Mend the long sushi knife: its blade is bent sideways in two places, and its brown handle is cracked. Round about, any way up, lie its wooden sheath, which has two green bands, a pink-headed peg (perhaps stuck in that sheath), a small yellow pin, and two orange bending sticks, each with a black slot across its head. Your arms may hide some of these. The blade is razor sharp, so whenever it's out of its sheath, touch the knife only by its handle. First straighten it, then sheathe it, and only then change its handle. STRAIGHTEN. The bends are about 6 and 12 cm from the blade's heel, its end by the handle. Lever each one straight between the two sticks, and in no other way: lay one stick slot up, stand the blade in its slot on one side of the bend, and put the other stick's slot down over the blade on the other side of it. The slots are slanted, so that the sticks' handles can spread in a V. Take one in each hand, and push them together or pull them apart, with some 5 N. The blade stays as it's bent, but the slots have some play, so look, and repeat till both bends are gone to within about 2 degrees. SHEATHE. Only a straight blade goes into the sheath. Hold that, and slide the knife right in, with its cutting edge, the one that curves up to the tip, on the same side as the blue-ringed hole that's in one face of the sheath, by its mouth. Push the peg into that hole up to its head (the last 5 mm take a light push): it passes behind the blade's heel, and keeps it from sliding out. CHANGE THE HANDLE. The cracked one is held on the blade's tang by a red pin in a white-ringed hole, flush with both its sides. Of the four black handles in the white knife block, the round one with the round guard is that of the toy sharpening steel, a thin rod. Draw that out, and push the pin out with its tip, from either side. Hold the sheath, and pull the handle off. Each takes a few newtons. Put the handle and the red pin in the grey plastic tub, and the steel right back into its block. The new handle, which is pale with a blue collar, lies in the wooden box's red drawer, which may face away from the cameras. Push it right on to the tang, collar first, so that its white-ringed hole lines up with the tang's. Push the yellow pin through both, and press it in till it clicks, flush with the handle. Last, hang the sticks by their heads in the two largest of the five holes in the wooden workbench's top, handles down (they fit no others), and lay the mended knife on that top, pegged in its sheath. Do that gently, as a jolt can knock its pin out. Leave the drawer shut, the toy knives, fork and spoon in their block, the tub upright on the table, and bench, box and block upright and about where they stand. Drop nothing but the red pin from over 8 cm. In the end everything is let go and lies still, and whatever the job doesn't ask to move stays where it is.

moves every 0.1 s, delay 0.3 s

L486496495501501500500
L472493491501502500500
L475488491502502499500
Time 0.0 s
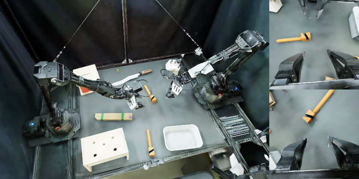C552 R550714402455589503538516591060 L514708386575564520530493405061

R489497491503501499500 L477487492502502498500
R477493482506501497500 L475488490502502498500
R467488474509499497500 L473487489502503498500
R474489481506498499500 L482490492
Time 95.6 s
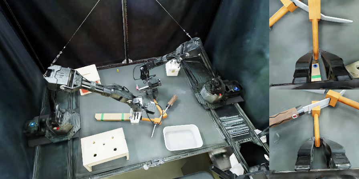C552 R530727395530566431410497457012 L509719361526596501489504401014

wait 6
L500499504500504500490
L499500507500507500490
L500499511500510500490
L500500515500510500490
L500500513500506500490
L502500514500504499490
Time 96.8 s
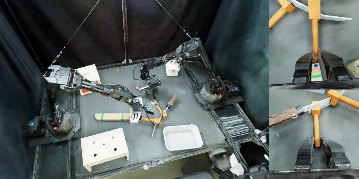C552 R531727394530566431410497457012 L509719361526597500485504401014

L502500515501505499490
L503500515501506499490
L503500514500506500490
L504500514500506500490
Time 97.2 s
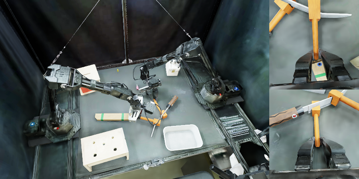C552 R531727394530566431410497457012 L508719363526597497474504403014

L505501515501506500490
L504502511501504500490
L504503509
L504503508
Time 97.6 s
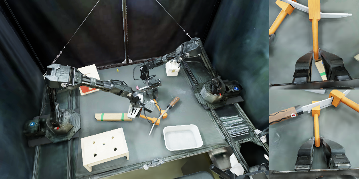C552 R531727394530566431410497457012 L508718366526597495467504406014

L504503507
L504503508
L503504508
L503503506
L502503505
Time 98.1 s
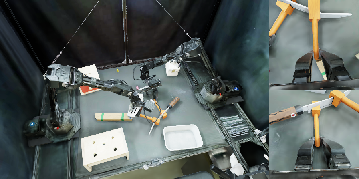C552 R531727395531566431410497457012 L508718367525597494465504406014

L502503504
R498500500 L501502504
R498500500 L502502504
L501502502500497499490
L501502499500495499490
R498500500500501501517 L500503496500493500490
R497500500500501501517 L499502494500492500490
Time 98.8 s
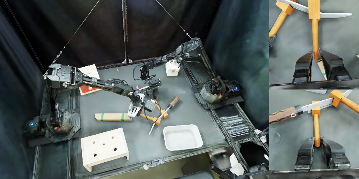C552 R531727395531566432410497456012 L509718367525597494464504407014

R498500500500501501513 L496503494500495501490
L495503496
L495503498
L494503499
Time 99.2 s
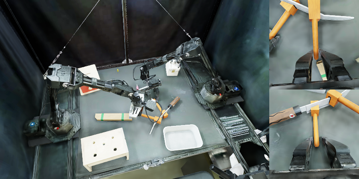C552 R531727395531566431410497457026 L510718367527596496471505404014

L495502499
L496501499
R500485504500502500500 L497500499
R499471509501504500500
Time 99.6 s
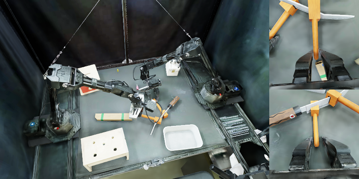C552 R531727395530566431410497457027 L510718366527596497472505404014

R499468510501505500500
R505467505502511501500
R512468498504516501500
R515469495504520501500
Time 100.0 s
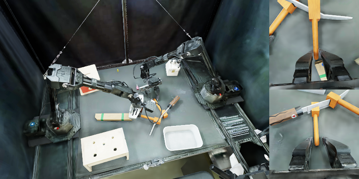C552 R531723396530567432409498459027 L509719366526596497472504404014

R516473494504521501500
R517477494504521501500
R517480494505521501500
R517484494505521500500
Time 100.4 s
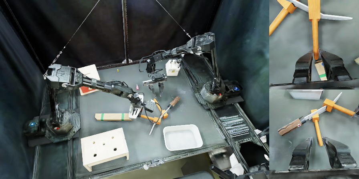C552 R535714397518570431403501476027 L509719366526596497472504404014

R516486494505522500500
R517490495504521500508
R516493495504521501508
R516497495504522500510
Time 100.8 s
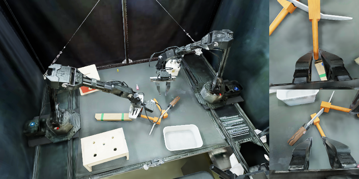C552 R541709396501576434400502501027 L509719366526596497472504404014

R516500495504522500506
R517504494504521500500
R517506493504520500500
R517509492504519500500
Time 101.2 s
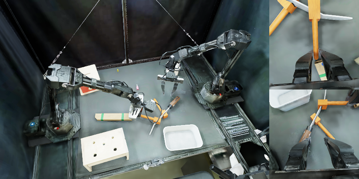C552 R547707395487579440403502524037 L509719366526596497472504404014

R515510493504517500500
R511509494503514500500
R509508495502511499500
R507509496501508499500
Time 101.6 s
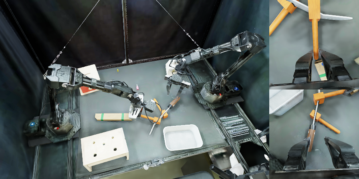C552 R554709394474583451412500548040 L509719366526596497472504404014

R506508497501506499500
R506508497500506499500
R505506496500506499500
R505507496500506499500
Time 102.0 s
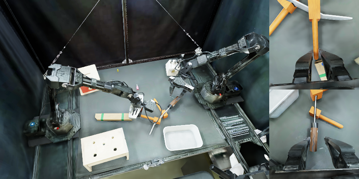C552 R557712393467585459420498560040 L509719366526596497472504404014

R505507496500506499500
R503505497500504500500
R501502498
R500501498
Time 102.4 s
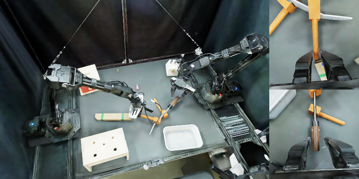C552 R559714393464586463425497566040 L509719366526596497472504404014

R501501497
R500501498
R500501498
R500501498
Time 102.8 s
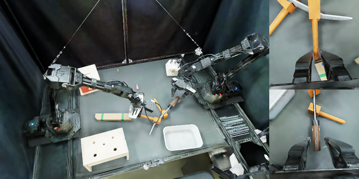C552 R560715393463586464426496567040 L509719366526596497472504404014

hold
hold
hold
hold
hold
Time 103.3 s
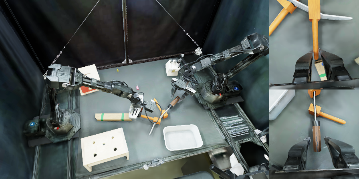C552 R560715392463586464426497568040 L509719366526596497472504404014

R499507498500499499500 L501501500499501500490
R498515496 L501502501499502499490
R498520495500498498500 L501502502
R498521495 L500502503
R499514497 L499502503
R500507499 L498502503
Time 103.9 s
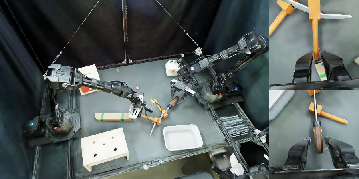C552 R560717392464586464426498568040 L509719366527596496471504404014

L498502503
L499502503
L499501502
L500500503
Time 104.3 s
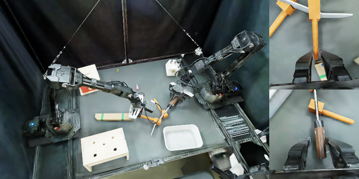C552 R559723390466586463426500567040 L509719365527596495470504405014

R500500500500499500469 L499501503
R500500501500500500469
R500500500500500500481
R500499500500500500485
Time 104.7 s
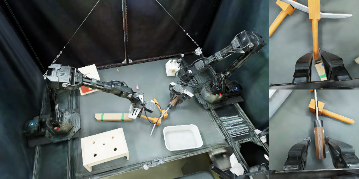C552 R559723390466586463426499567034 L509719366527596495470504405014

R500499501500500500485
R500500501500500500485
hold
hold
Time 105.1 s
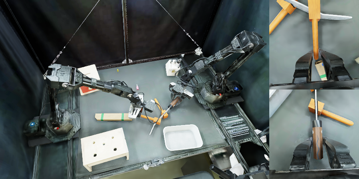C552 R559723390466586463426499567024 L509719366527596495471504404014

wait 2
L501499499498500499490
L500500499496500497490
L501495500496500496490
L501489500497500496490
L501484500498500496490
L502482499498500496490
R500491500 L502476500498500497490
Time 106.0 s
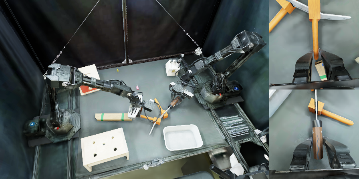C552 R559723391466586463426499567024 L509719366529595492470501404014

R499483500 L501470500
R497476500 L503465500
R495473501 L505462500
R495480501 L506472500
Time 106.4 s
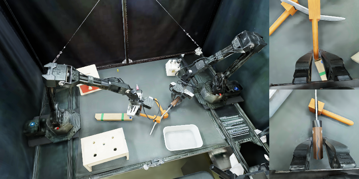C552 R560722390467587463425500567024 L508714366531594490471499404014

R494488501 L506482500
R494494501 L506489500
R493494501 L506490500
R494495501 L505491500
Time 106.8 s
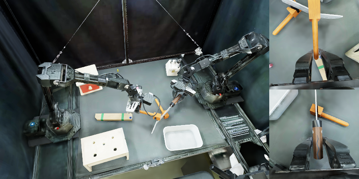C552 R561716390468587462425501566024 L508706366531594489470499405014

R494495501 L505491499
R495496501 L505492499
R497497500 L503496500
R498499500 L502497500
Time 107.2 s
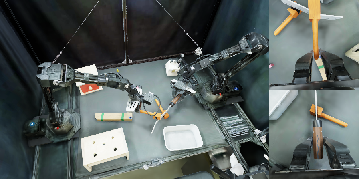C552 R560715390467587463425500566024 L508705366531594489470499405014

hold
hold
hold
hold
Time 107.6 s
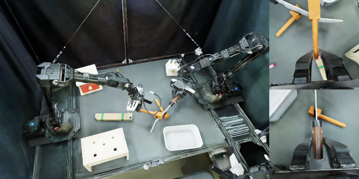C552 R559715391466587463425500566024 L509704366533594489470500404014

R508500507 L502498493501494502490
R515500513 L504496486501488503490
R522502518499499499490 L506495480502486503490
R523504517 L505497479502488504490
R520505511 L504498485502492503490
R518504508 L502501489502493503490
R517504507 L502505491502493503490
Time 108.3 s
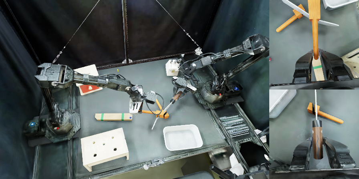C552 R562713395465586463425499567024 L510702363531595495487500401014

R515504507 L502505490502494503490
R513504505498499498490 L501506491501496503490
R513505503498499498490 L501505493501496503490
R511504501 L500506495501497503490
